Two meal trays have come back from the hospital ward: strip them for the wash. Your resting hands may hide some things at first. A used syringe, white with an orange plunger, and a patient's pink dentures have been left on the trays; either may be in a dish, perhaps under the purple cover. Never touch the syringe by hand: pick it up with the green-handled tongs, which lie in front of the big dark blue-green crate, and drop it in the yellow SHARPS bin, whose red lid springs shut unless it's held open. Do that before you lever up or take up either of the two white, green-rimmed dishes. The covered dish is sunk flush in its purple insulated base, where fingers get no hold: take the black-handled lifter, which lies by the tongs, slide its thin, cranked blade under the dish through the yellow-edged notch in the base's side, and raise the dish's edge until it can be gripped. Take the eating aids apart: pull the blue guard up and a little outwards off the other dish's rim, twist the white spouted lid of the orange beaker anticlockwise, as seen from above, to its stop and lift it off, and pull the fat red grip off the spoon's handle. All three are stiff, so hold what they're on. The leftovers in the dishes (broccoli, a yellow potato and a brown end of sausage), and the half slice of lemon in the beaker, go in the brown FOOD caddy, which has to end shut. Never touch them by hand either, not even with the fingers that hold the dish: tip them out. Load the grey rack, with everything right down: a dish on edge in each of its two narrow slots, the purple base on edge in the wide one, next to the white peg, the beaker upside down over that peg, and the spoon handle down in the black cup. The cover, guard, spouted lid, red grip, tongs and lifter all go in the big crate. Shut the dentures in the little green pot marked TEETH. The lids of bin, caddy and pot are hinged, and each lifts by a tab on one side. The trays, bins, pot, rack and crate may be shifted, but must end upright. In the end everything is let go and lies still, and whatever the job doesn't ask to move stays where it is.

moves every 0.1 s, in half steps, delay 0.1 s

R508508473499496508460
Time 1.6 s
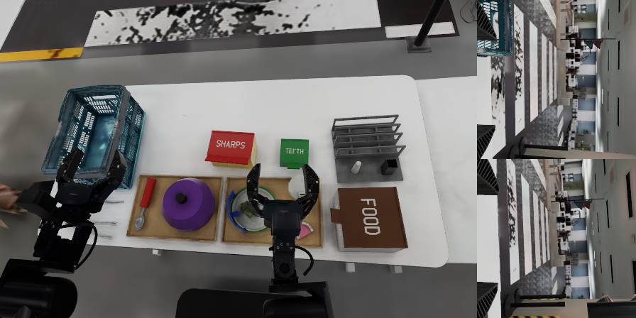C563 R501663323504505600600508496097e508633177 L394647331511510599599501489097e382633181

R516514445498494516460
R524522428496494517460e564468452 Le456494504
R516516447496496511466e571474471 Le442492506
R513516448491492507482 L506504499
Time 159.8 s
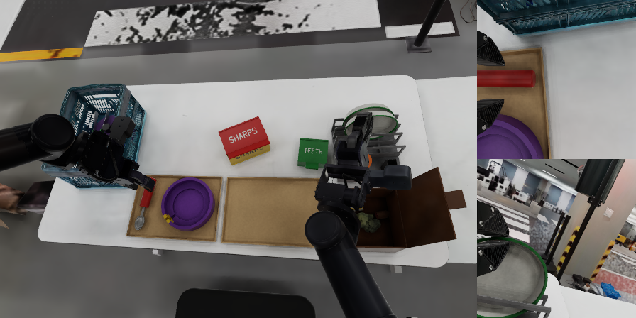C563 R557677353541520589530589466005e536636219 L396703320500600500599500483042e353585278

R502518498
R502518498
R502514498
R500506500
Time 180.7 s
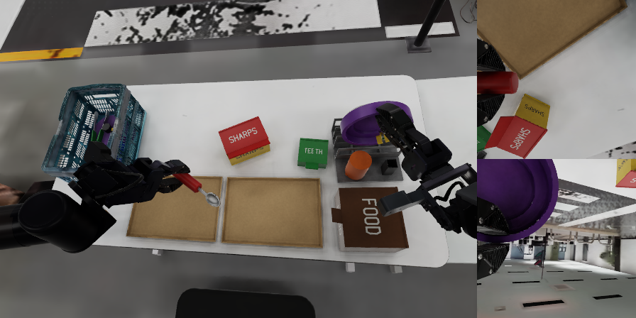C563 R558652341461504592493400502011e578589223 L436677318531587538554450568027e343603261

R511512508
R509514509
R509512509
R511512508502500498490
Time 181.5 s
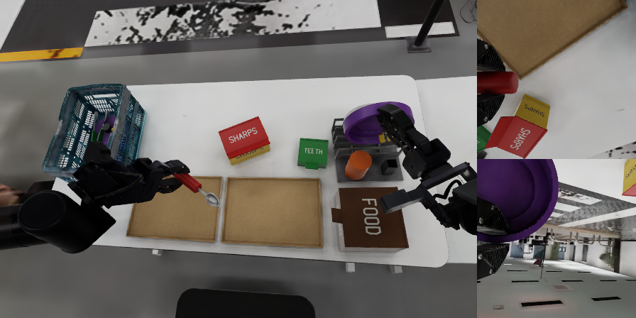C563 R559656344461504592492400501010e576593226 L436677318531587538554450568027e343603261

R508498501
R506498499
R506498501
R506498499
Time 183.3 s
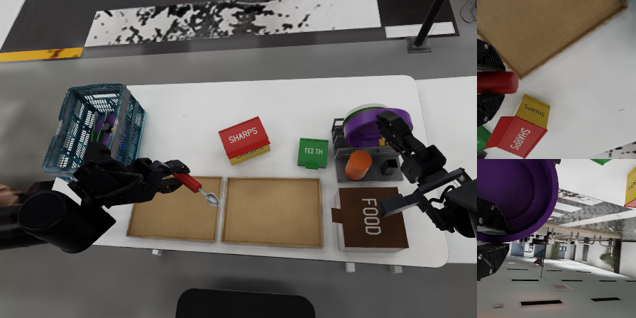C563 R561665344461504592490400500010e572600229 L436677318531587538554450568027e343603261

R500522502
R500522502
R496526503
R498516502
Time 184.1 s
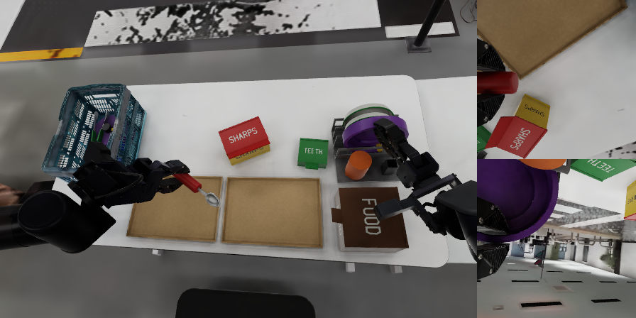C563 R561672344461504592490400500010e567606233 L436677318531587538554450568027e343603261

R498516502
R498508502
R498502502
hold
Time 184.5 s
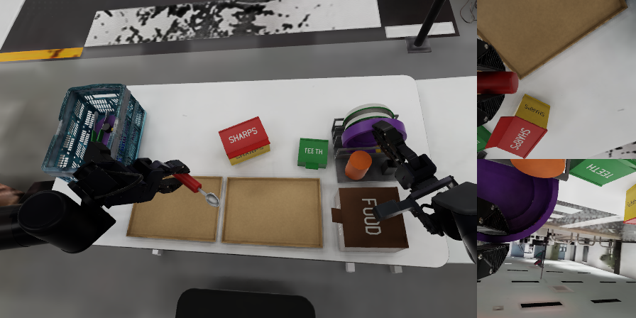C563 R561675344461504592490400500010e566608235 L436677318531587538554450568027e343603261

hold
R498500500500500500518
R498500500498500500518
R498500500498500500516
R500504498498500498507
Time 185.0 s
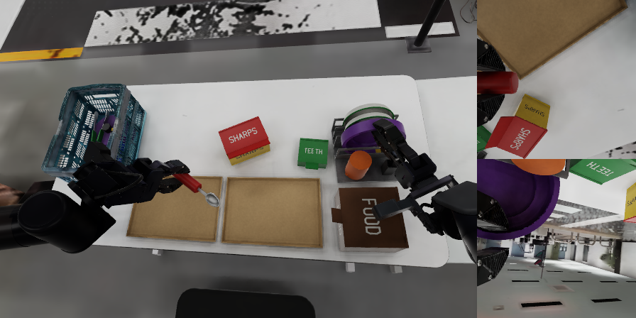C563 R561674344461504592491400500024e566608234 L436677318531587538554450568027e343603261

R498504498
hold
hold
hold
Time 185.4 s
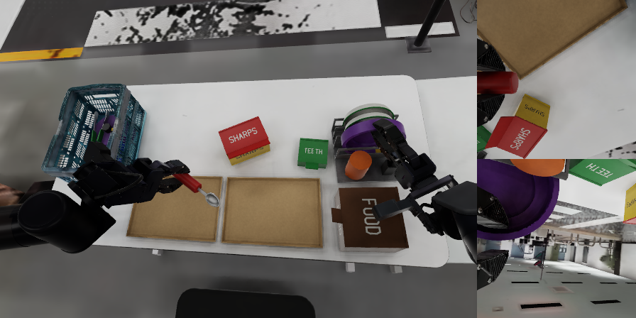C563 R560674344461505592490401501028e567607233 L436677318531587538554450568027e343603261

R506500471
R509498440498500502500
R507502440
R470502460495500507500
R437502471494504513500
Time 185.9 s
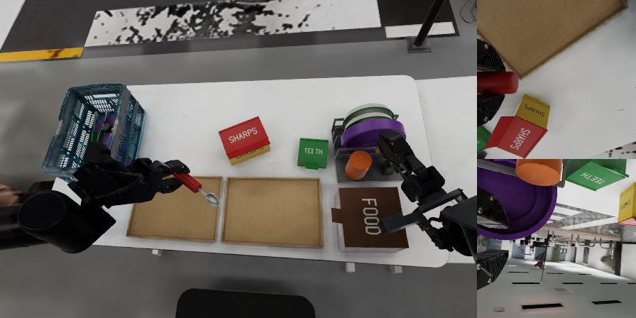C563 R562674336462505592491400502028e571603228 L436677318531587538554450568027e343603261

R429502474492502513500
R428502476492500511500
R431498482492502511500
R420500481492502513500
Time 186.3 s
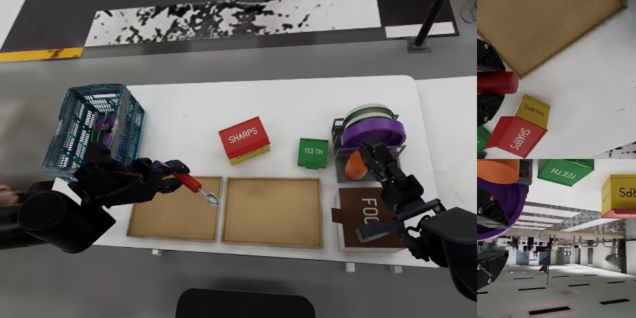C563 R550674331464507593499400507028e574599223 L436677318531587538554450568027e343603261

R447500485495502509500
R449498483493502509500
R441498482491502509500
R420494477490500514500
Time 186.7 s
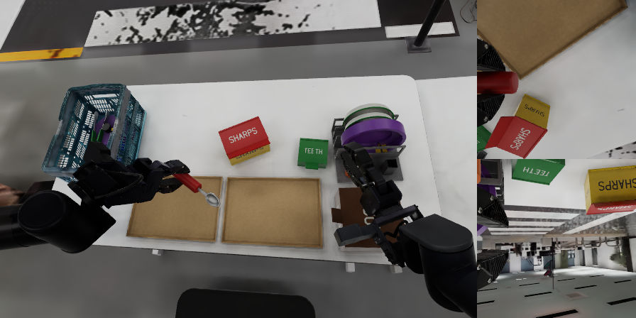C563 R537673328466509594507401512028e575597220 L436677318531587538554450568027e343603261

R451498485493500509500
R453492483493500507500
R444490480489502510500
R421486473488500514500
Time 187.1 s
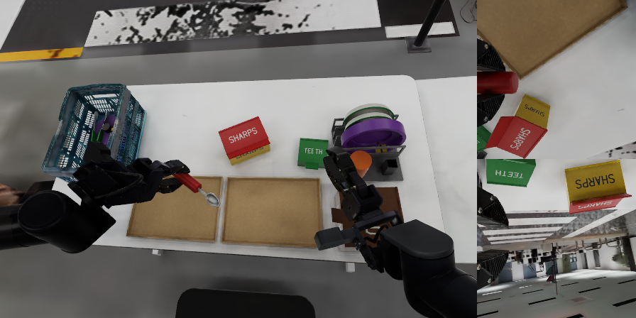C563 R528672326466512593513402517028e575596219 L436677318531587538554450568027e343603261

R425484473488498512500
R429480472488498512500
R431476472488498514500
R429476470486498514500
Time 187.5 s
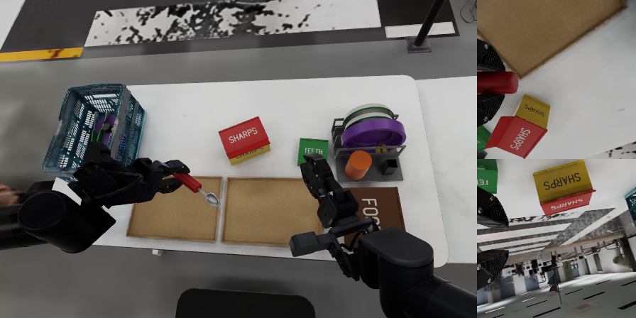C563 R512668320465518592522406527028e576594218 L436677318531587538554450568027e343603261

R431474470486498512500
R431470470488498512500
R457480480493498507500
R456482478491498509500
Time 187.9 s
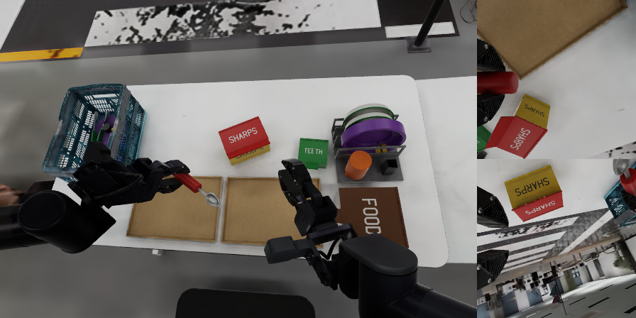C563 R501664316462522590528410534028e577593217 L436677318531587538554450568027e343603261

R450482473485498510500
R431472470484496513500
R431474472486498512500
R427474474486498514500
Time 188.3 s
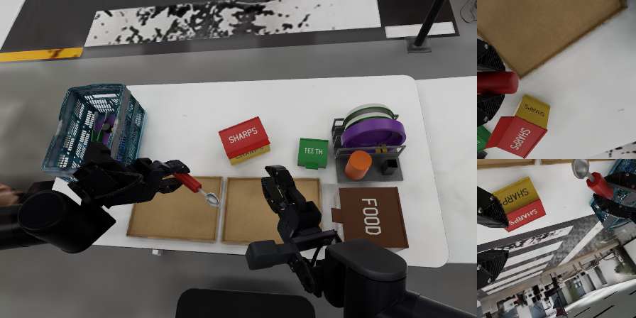C563 R490660310460529587534417544028e577594218 L436677318531587538554450568027e343603261

R429480474486498514500
R430484478486500514500
R426492477484500514500
R428494478484498514500
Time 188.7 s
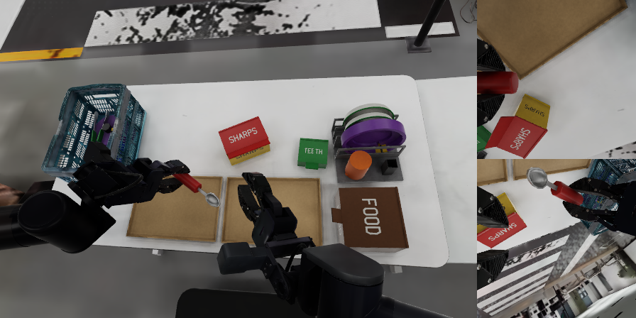C563 R476658305457535583542426553028e573600219 L436677318531587538554450568027e343603261

R431504482484500514500
R429512484484502513500
R431516484484502513500
R454508489489500510500
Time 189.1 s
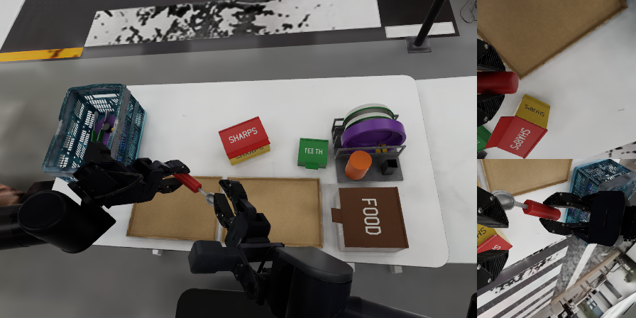C563 R462660301454541579549437561028e568610221 L436677318531587538554450568027e343603261

R465510493491500507500
R469514494491500505500
R467512495493500505500
R473510498495502505500
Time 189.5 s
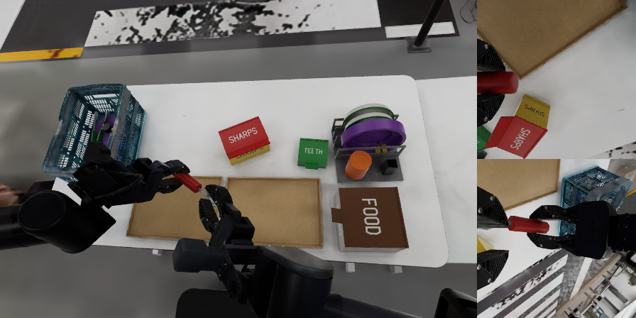C563 R456662300452543577551443564028e563615222 L436677318531587538554450568027e343603261

R477510495495502505500
R483508496494500503500
R488506498
R488504500496502503500
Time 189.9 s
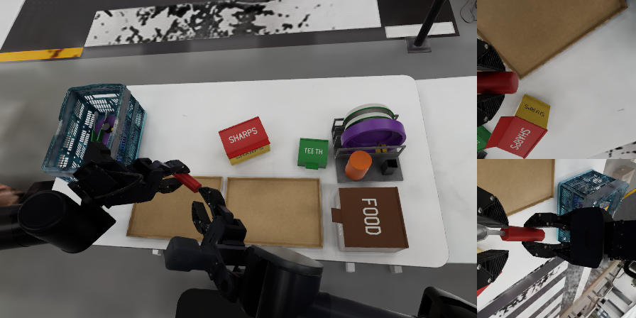C563 R452664299451545575553446566028e560619222 L436677318531587538554450568027e343603261

R486506498
R486506498496500503500
R492506497
hold
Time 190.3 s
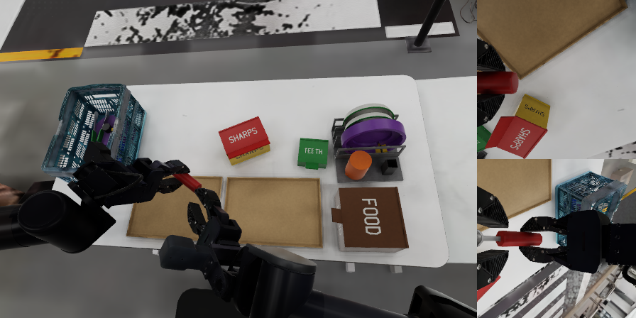C563 R450665299451546574554449567028e558621223 L436677318531587538554450568027e343603261

hold
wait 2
R498512512
R496526525500502500500
R498534529
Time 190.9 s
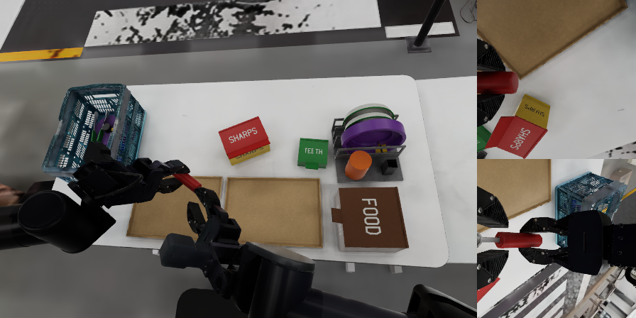C563 R449667301451546574554449567028e557622224 L436677318531587538554450568027e343603261

R498532525498500498500
R501526520
R503520518
R501512510500502500472
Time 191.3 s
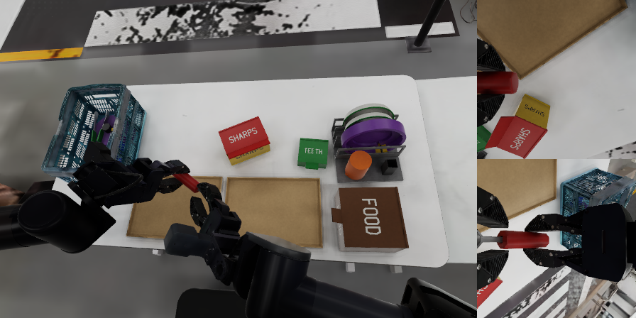C563 R449672305451547574554450567028e555623225 L436677318531587538554450568027e343603261

R501506504500500500472
R500500500500500500481
R502502500500500498494
R502502500500500498494
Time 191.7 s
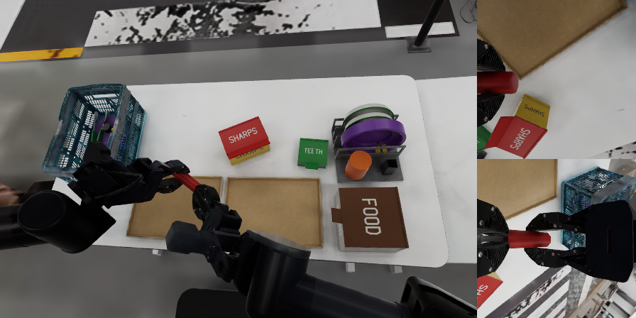C563 R449673306451546574554450567007e555623226 L436677318531587538554450568027e343603261

R502502500500500500494
L491500507
L484500514
L473500524
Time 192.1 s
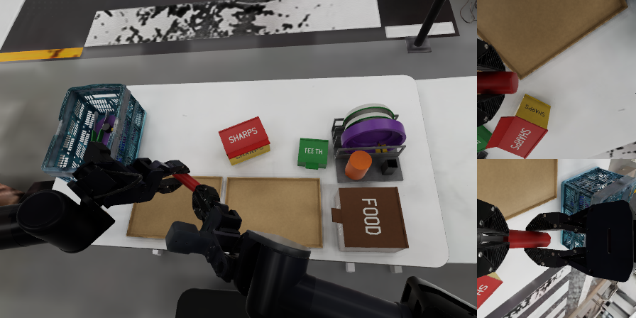C563 R449673306451546574554450567007e555623226 L436677318532587538555450567027e342602260

L466498531
L457498539
L455498539
L459498536
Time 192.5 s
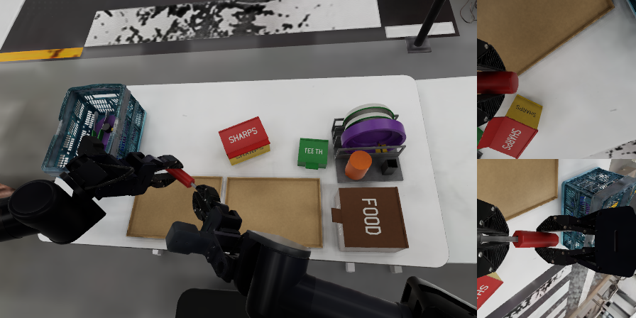C563 R449673306451547574554450567007e555623226 L430677323532587538555451568027e339600259

L477498522
L481500519
L483500519
L479498521
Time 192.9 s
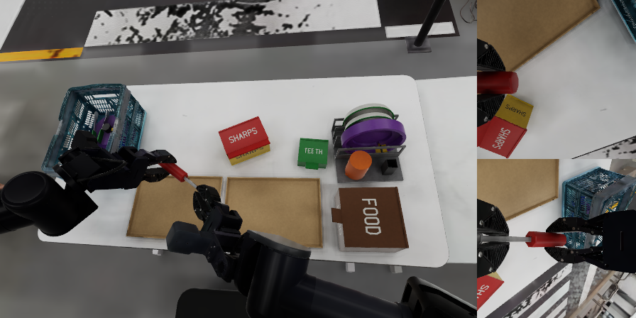C563 R449673306452547574554450567007e555623226 L426677327532587538555450568027e337598258

L482498517
L484498514
L484500514
L484498516
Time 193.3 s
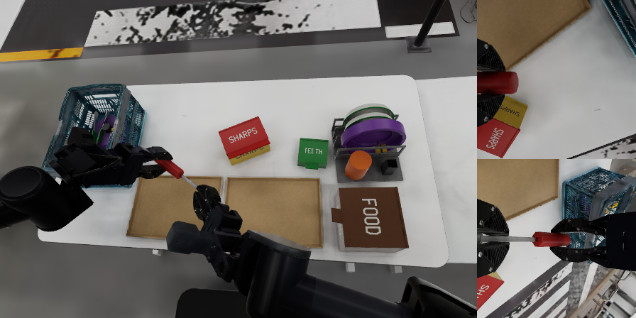C563 R449673306452547574554450567007e555623225 L423677329532587538555450568027e336597258

L486498514
L490498512
L495500507
L497498505
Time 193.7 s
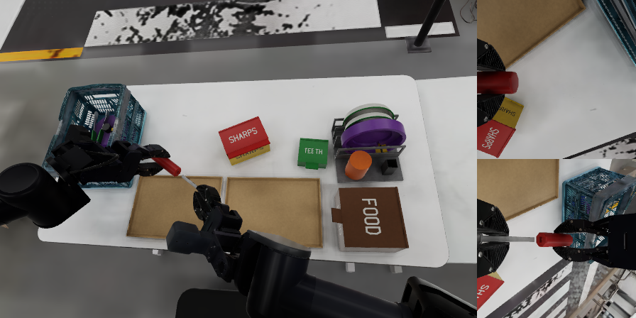C563 R449673306452547574554450567007e555623225 L421677330532587538555450568027e336596258

L497498505
L497498505
L497498505
L496500503
L498500502
hold
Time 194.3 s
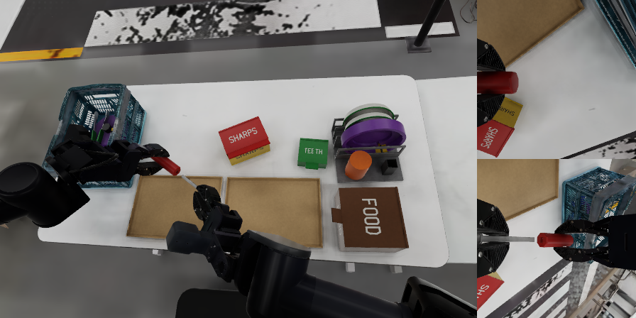C563 R449673306452547574554450567007e555623226 L421677331531587538554450568027e336596258

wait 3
R529500504496496488494 L480494513503508506490
R558498510493492479494 L457488526506516513490
R569494518495492477494 L442488535506516515490
R569492518495492477494 L446488532506516515490
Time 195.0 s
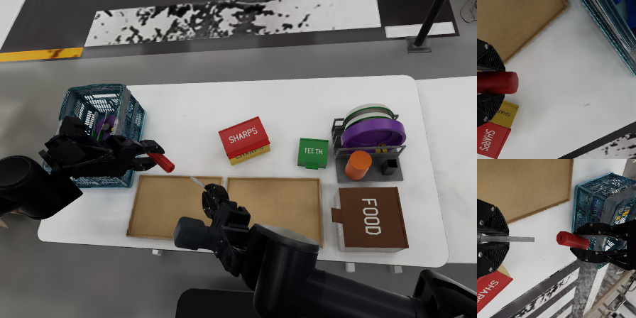C563 R456673306454554570547447571007e559618228 L416675334530587538562452562027e334593257

R571496516493492477494 L444488532507518517490
R569494518495492477494 L446488532506516515490
R569494516495492477494 L444488532504516516490
R571494516492490475494 L442486531504518516490
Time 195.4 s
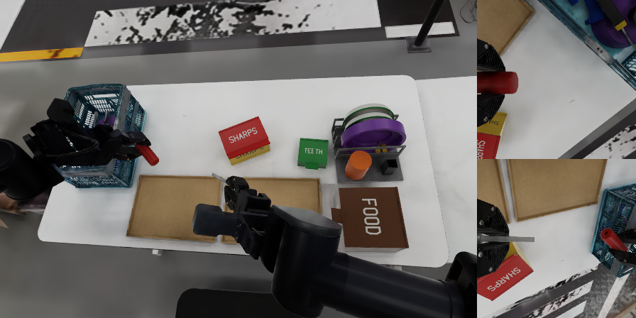C563 R471673309460566564532444577007e566608232 L405672341526589538575457550027e332588258

R571496516493492477494 L442484531504516516490
R571494518495492477494 L442484531504516516490
R573498514492490475494 L444482530504518516490
R569498514493492477494 L444482530504516514490
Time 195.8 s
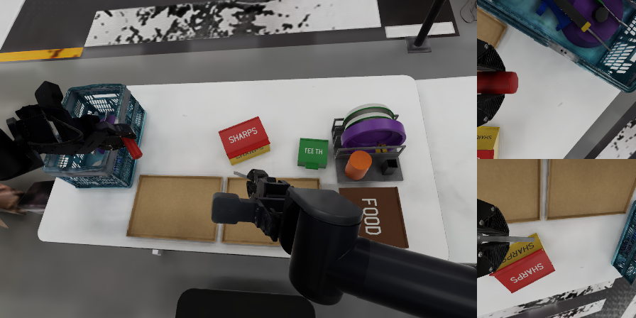C563 R484673312467574558519445581007e571600234 L396669346522590537584463539027e332584259

R571498516493492477494 L444484529504516514490
R577500515492492473494 L442484529504518516490
R575498515492494475494 L444484529504516516490
R573498514493494477494 L448486530504516516490
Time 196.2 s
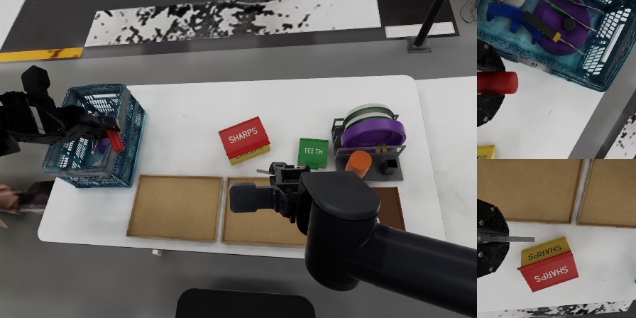C563 R497672314476582552504447585007e574592235 L385666351518591538592471527027e332581260

R577498515492492475494 L448490528504518516490
R575500513492492475494 L448490528504518514490
R573500514493492477494 L446494530506516515490
R577502515490492475494 L444496532506516515490
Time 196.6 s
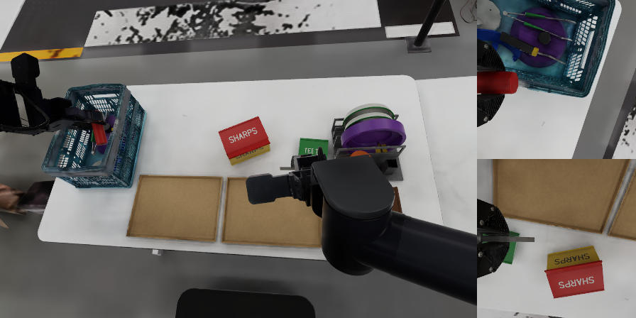C563 R511671317487588546490452587007e576586235 L375663357513591539597480514027e333578263

R577500515493494477494 L449498528506516515490
R575498515493494477494 L448500528506514515490
R579500513490494475494 L451508525506516513490
R575500513493494477494 L453510525506514513490
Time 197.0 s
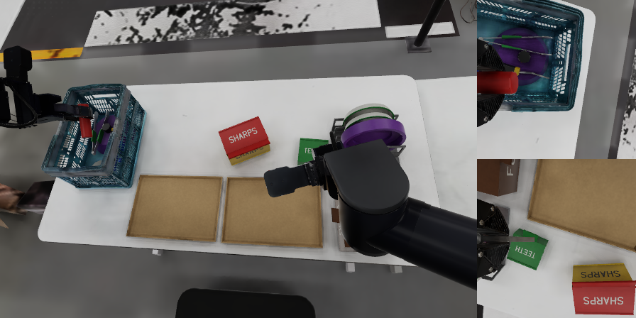C563 R527671320502592540475462589007e577583235 L363663364508590543600491499027e335576265

R575500513493494477494 L460520520506510511490
R579500513490492475494 L468530517503510510490
R577498513492494475494 L471536512503510508490
R577498513492494475494 L481550507501506506490
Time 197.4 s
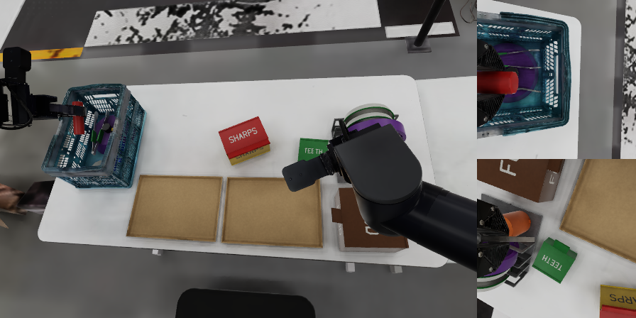C563 R539671322513592536465470589007e577581235 L357666368506589545600497492027e337576267

R576500511490492475494 L486564502
R575498513491494477494 L494568499501502504490
R573498514493494477494 L492570497
R575498513492492475494 L499574494
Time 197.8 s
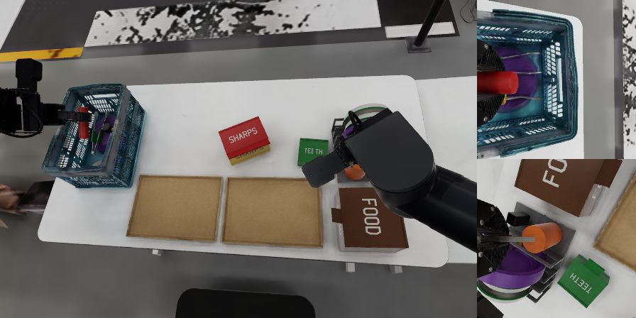C563 R554670324527591532456482588007e577580236 L354677369505588547600500490027e339580269

R572498510491494477494 L499572494
R568504510493494479494 L497562494
R560508511493494481494 L497550494
R552512507494496485494 L497542494
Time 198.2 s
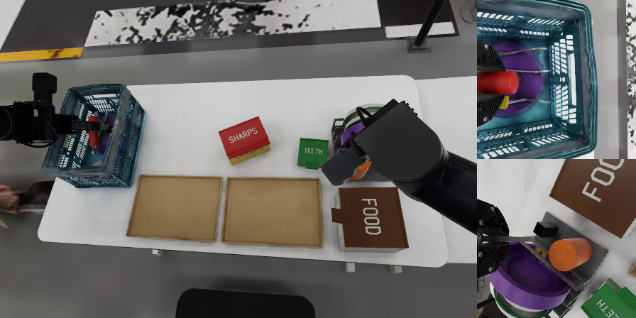C563 R568671327540587529448496585007e576580238 L354690369505588547600500490027e343586270

R533508505497498490494 L497528496
R516516502 L497520496
R506522501 L500518498
R506526497 L502518498
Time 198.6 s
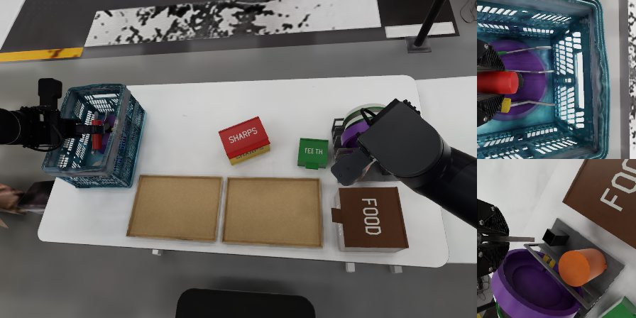C563 R572673328543585528447499585007e576580239 L354693369505588547600500490027e344588271

R506522497 L499516496
R506518497498500498494 L500514498
R506516499 L499514496
R506518499 L502514498
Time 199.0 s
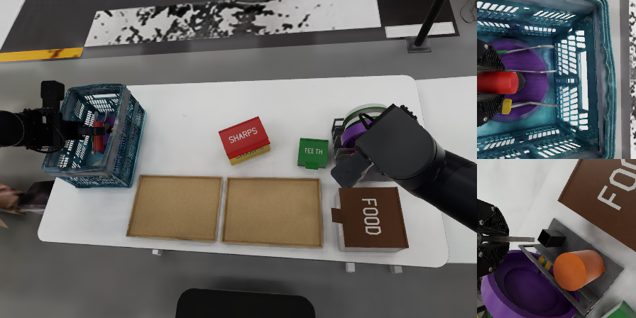C563 R573676328544585528447500585007e575582240 L354695369505588547600500490027e345589271

R504518497 L500514498
R504512497 L500510498
R504506497 L499506496498502500514
R504502499 L500504498498502500514
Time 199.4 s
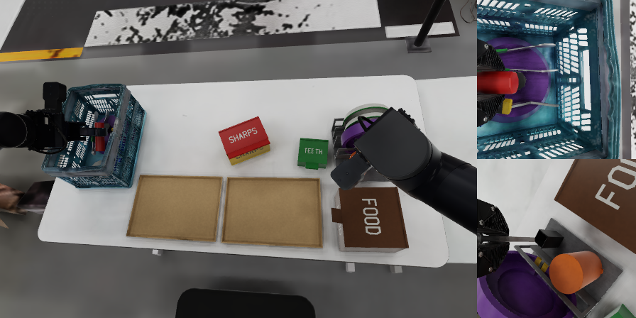C563 R573679328544586528446500584007e575583241 L354697369505588546600500490027e346590272

R504502499 L500504498500500502513
R504502499 L500502500500500500506
L503504495
hold
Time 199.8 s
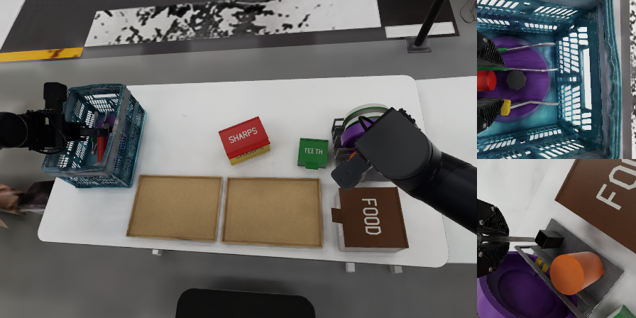C563 R573679328544585528447500585007e574583241 L354697369505589546599500490039e346590272

hold
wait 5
R500510500 L500470500
R500518500 L500440500
R500520498 L499428508
